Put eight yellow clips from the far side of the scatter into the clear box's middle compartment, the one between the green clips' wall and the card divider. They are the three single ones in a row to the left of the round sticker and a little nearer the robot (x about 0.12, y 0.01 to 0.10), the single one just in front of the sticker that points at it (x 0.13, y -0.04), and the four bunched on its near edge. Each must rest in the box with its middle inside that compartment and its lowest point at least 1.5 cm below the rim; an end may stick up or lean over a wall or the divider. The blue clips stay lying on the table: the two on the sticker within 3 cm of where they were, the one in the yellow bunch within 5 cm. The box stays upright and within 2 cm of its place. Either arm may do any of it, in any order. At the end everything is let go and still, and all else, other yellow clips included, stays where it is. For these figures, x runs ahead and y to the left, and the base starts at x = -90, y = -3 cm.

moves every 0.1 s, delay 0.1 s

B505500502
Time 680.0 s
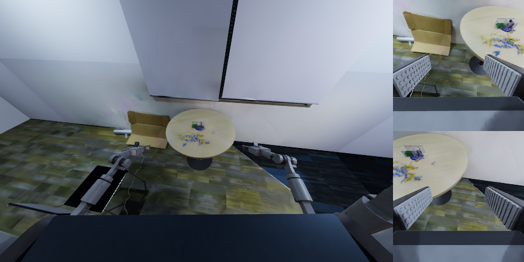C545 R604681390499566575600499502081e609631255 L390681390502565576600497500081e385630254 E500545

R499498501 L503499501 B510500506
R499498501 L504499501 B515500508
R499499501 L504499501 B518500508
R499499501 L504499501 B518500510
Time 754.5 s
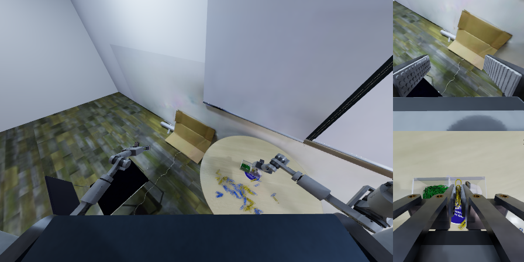C545 R617709354525585546588500452008e642621262 L391685389503565576600497499081e385634253 E500545

R501519499
R500519499
R499515500
R499511499
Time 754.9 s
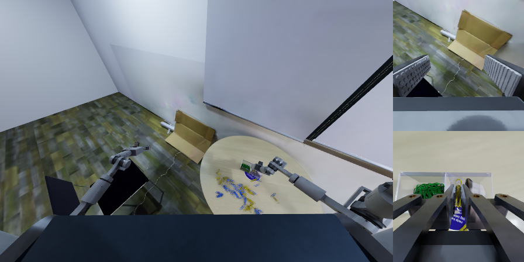C545 R618717354526585546588499452008e640622262 L391685389503565576600497499081e385634253 E500545

R499506500
R500502500
hold
hold
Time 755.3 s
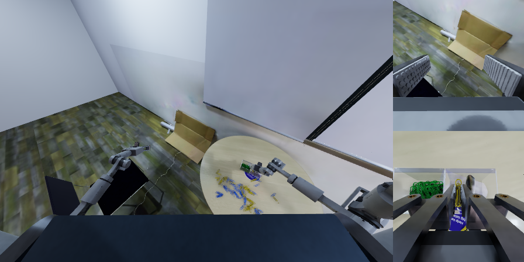C545 R618718354526585546588499452008e639623262 L391685389503565576600497499081e385634253 E500545

hold
hold
R499500500500500500514
R499500500500500500505
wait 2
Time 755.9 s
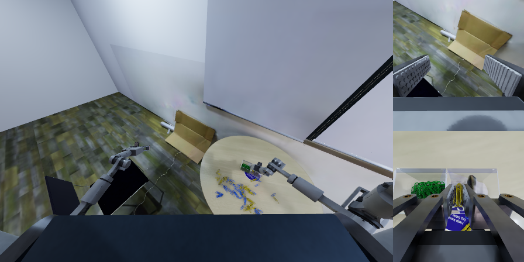C545 R618718354526585546588499452015e639623262 L391685389503565576600497499081e385634253 E500545

hold
hold
R500494500
R500486501
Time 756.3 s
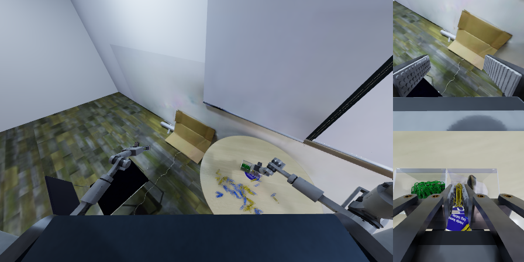C545 R617717354525585546588500453014e639623262 L391685389503565576600497499081e385634253 E500545

R500480501
R501476501
R499484495498506502500
R498493489496513505500
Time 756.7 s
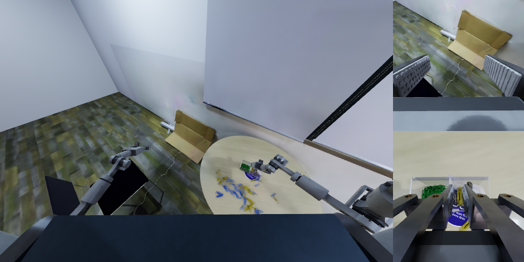C545 R617709353526586544586500450014e640622263 L391685389503565576600497499081e385634253 E500545

R496498484493522509510
R494500477490528512510
R492501476490530513509
R493503475489531513500e474513502
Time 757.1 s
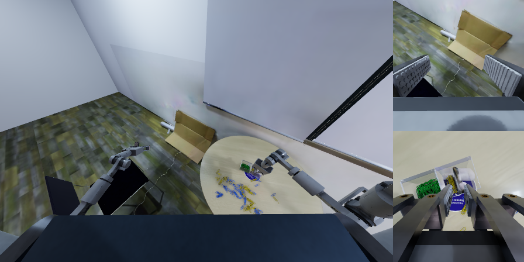C545 R616709343524595522560503420022e634625264 L391685389503565576600497499081e385634253 E500545

R495513481491524510500e475512500
R495523486494518507500
R496528491496510504500
R498530497499503501500
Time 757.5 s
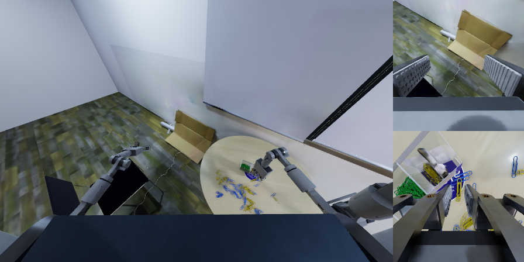C545 R614717336517598505534499406022e626629264 L391685389503565576600497499081e385634253 E500545

R499521499
R499512499
R500505500
hold
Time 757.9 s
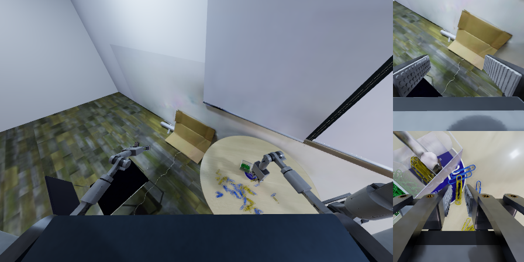C545 R614723336517598505533499406022e624629264 L391685389503565576600497499081e385634253 E500545

hold
hold
R500503500
R500505500
R501505500500501501500
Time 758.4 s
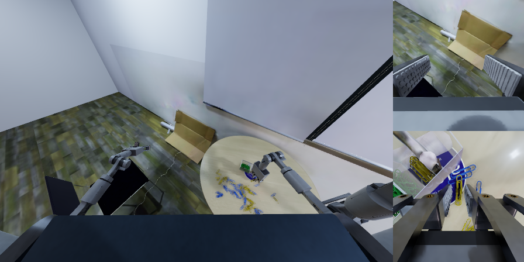C545 R614724336517598505533499406022e624629264 L391685389503565576600497499081e385634253 E500545

R501503500
R501503500
R501505500500501500500
R501506499
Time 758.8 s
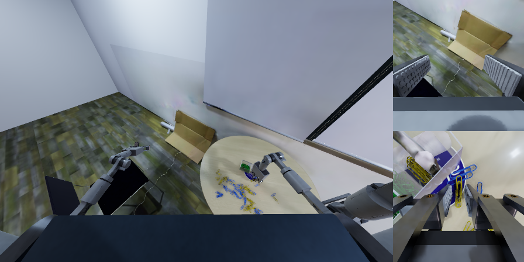C545 R614726336517598505532499405022e624630264 L391685389503565576600497499081e385634253 E500545

R500503499500501500500
R500502500
R500503500
R500503500
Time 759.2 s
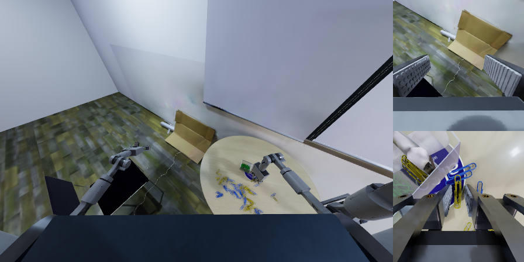C545 R614727335517599505532499405022e623630264 L391685389503565576600497499081e385634253 E500545

R500503500
R500503500
R500500500
R500500500
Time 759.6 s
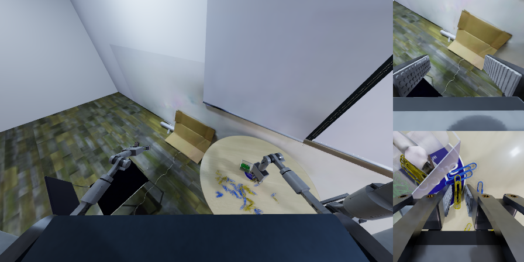C545 R614727336516599505532499405022e623630264 L391685390503565576600497499081e385634253 E500545

R500500500
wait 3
R500501500
R500502501
R499502501500500500495
R499501500500500500495
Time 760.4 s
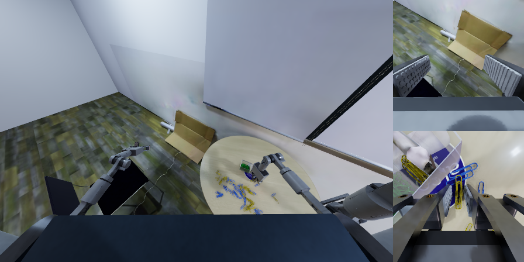C545 R614727336516599505532500405022e623630264 L391685389503565576600497499081e385634253 E500545

R500501500500500500495
R500500500500500500495
R500500500500500500495
R500501500500500500495
